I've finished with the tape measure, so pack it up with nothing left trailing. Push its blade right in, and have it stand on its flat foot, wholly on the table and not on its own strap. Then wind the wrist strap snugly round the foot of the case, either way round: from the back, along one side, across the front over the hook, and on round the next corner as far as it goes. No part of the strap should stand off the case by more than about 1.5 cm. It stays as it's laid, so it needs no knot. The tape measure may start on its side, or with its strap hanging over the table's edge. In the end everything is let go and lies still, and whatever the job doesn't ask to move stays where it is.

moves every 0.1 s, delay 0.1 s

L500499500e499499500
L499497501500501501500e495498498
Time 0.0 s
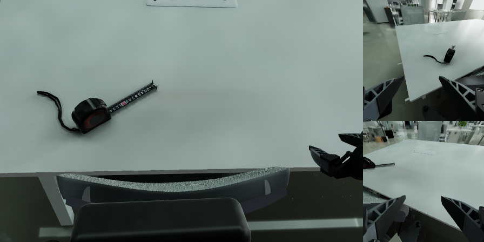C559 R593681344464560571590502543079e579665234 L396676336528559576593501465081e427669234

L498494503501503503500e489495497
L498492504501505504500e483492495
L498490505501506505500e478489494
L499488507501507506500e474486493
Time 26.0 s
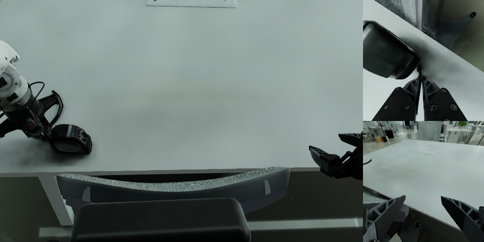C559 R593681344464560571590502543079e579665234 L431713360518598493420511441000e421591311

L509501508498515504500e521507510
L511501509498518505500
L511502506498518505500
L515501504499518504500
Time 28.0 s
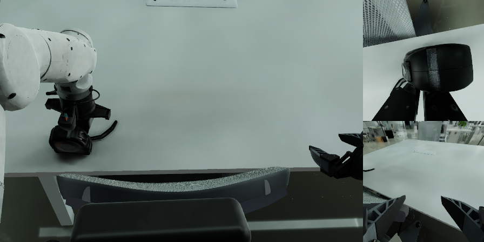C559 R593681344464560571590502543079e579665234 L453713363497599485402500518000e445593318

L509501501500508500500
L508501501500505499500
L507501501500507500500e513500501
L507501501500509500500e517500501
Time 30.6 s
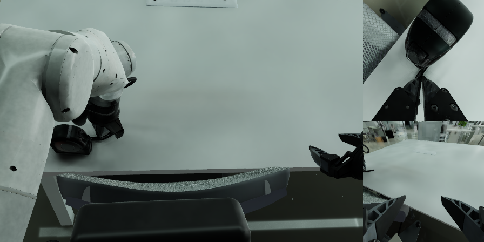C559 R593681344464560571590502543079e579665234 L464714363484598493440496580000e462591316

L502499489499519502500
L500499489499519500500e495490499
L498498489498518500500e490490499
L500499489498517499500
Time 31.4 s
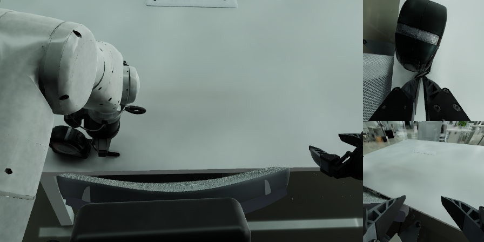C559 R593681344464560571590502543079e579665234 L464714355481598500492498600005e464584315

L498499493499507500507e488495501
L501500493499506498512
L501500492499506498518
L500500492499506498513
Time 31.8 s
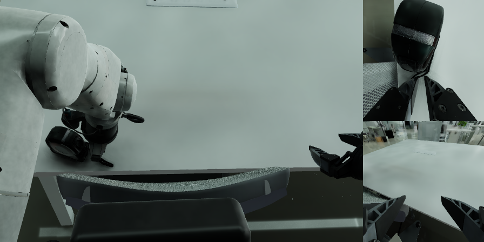C559 R593681344464560571590502543079e579665234 L463714352482598501504500600015e461582314

L499500493499508497519
L497499494500508496513e487494500
L496499495500507496506e486494500
L499499495499510496507
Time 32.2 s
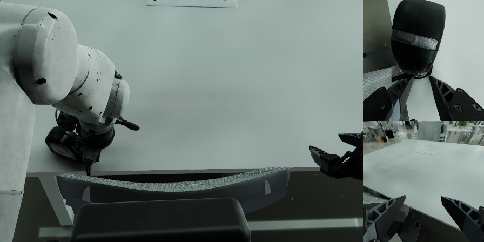C559 R593681344464560571590502543079e579665234 L462714350486599502515500599035e459580314

L499499497499514496506
L496499498500511497500
L495499499500511499500
L496499499500516500500
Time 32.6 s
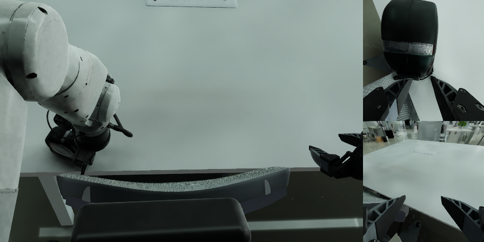C559 R593681344464560571590502543079e579665234 L461714349492600503533500594041e457579314

L497499500500511500500
L496499500500511500508
L495499501500516500508
L494499501500510501500
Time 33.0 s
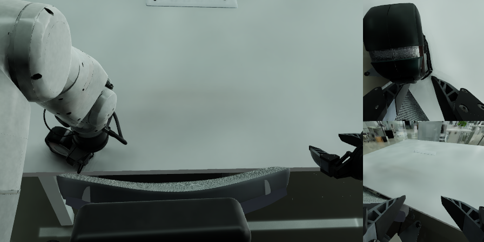C559 R593681344464560571590502543079e579665234 L461714348494600504552500586046e458578314

L495499503500505501500e494500501
L497499505500506501500e493501501
L499500506501506500500
L499500505501507499500
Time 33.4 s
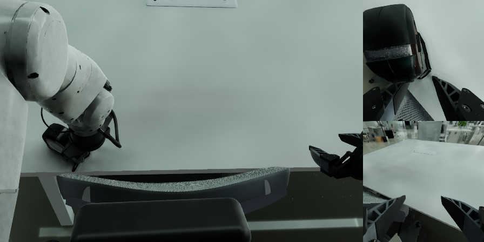C559 R593681344464560571590502543079e579665234 L459714349493600505561501579048e457578314

L498500504500504500500
L497499503
L499499502
L499500501
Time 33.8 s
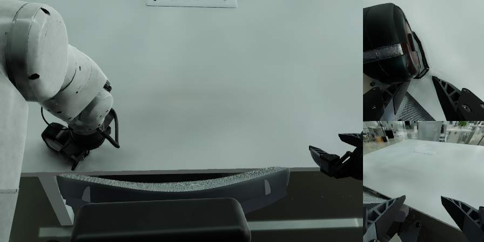C559 R593681344464560571590502543079e579665234 L459714350494600505565500576048e457578314

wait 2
L502478498
L504456496
L506443499
L505442500
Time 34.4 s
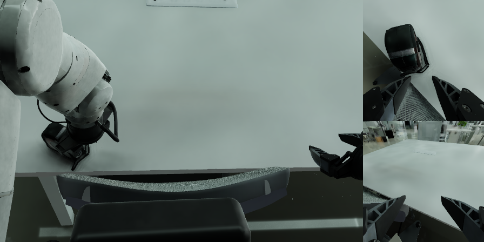C559 R593681344464560571590502543079e579665234 L459703349492600505564501577048e457570310

L505442502501500499532
L505442503501500499532
L505449504501500499519
L506456505
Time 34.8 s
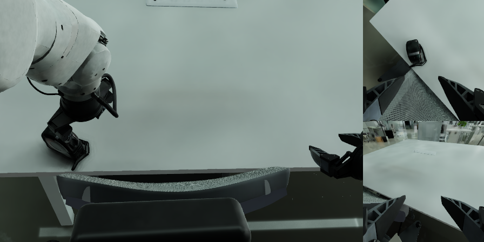C559 R593681344464560571590502543079e579665234 L460680350493600505564501577078e456555300

L505476502
L503492501
L503499499
L503500498
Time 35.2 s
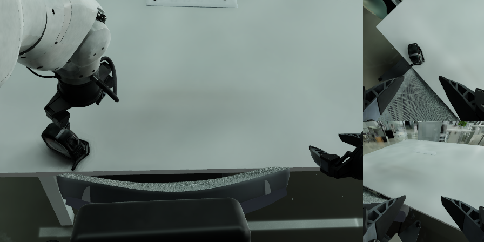C559 R593681344464560571590502543079e579665234 L461671351493600506564500577079e456550295

L503500499
L503500499
L502500499
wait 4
L497507502e495504505
L490526505501495500500e483516517
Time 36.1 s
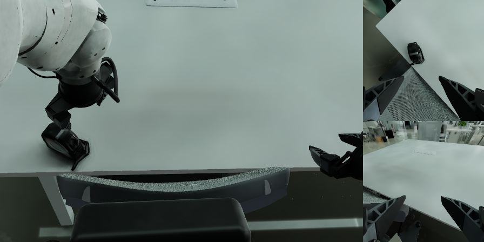C559 R593681344464560571590502543079e579665234 L461671351493600506564500577079e454551296

L479549507501490501500e469532529
L470566503501487502500e461545534
L464571497501486504500e459552531
L465564490500488505500e465549522
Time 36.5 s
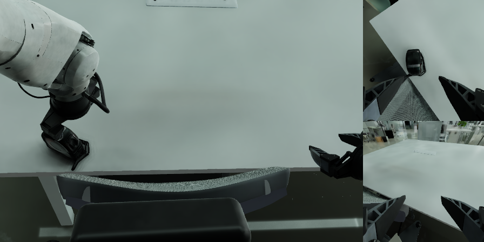C559 R593681344464560571590502543079e579665234 L451691354489599509552498585079e443562305

L476543490499492503500e478534513
L491519494499496501500e491515505
L499505500
hold
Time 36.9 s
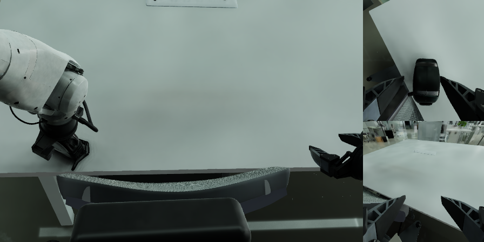C559 R593681344464560571590502543079e579665234 L443705352484598507543500590079e435574311

hold
hold
L499501502500500500481
L500500504500500500481
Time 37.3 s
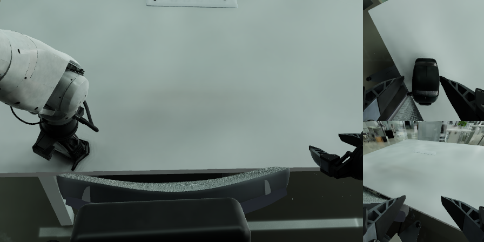C559 R593681344464560571590502543079e579665234 L443705352484598507543500590075e435574311

L501500504500501500490
L501501504
L501501502
L500500501500500500460
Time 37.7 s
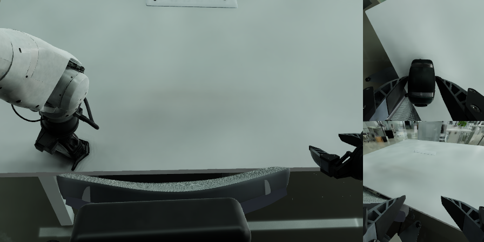C559 R593681344464560571590502543079e579665234 L443705354485598508544500590062e435575311

L500500500500500500460
L500500500500500500460
L500500500500500500460
L500500500500500500460
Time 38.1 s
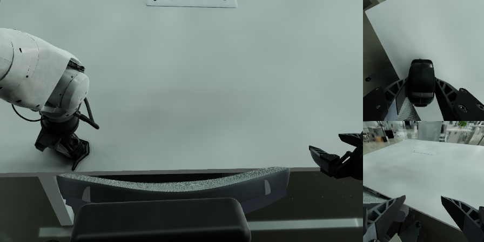C559 R593681344464560571590502543079e579665234 L443705354485598508544500590042e435575311

L500500500500500500460
L500499501500493500490
L500499502500486500490
L499499504500484500490
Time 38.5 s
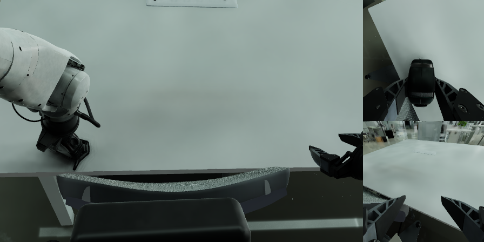C559 R593681344464560571590502543079e579665234 L443705354484599506537500593042e435576311

L499499504500484500490
L499499504500483500490
L500499504500483500490
L499500504500484500490
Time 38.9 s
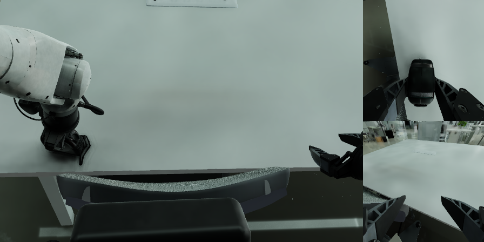C559 R593681344464560571590502543079e579665234 L443705355483599502513500599042e434578312

L499501504500484500490
L499501503500491500490
hold
hold
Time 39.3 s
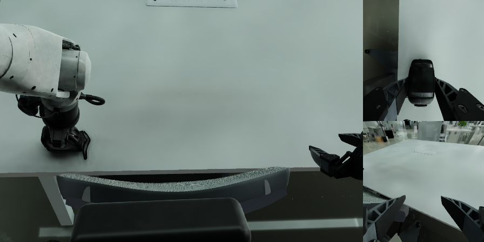C559 R593681344464560571590502543079e579665234 L443705356483599499496501600042e433580313

hold
L500500500501500500539
L500500500501500500539
L500500499500500500532
L500499500500500500512
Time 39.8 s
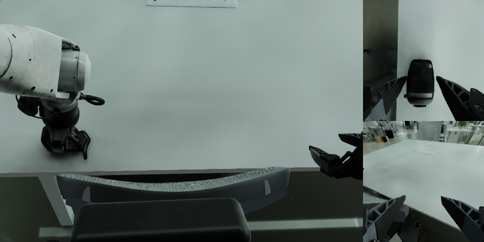C559 R593681344464560571590502543079e579665234 L442705356483599499496500600073e433580313

hold
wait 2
L506500500
L512501501
L516501501499501500500
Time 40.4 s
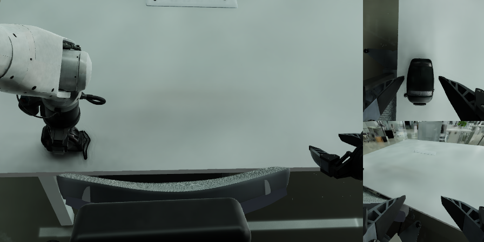C559 R593681344464560571590502543079e579665234 L444705356483599500495500600079e433580313

L515501502
L515501502500501500500
L515502501
L511502501
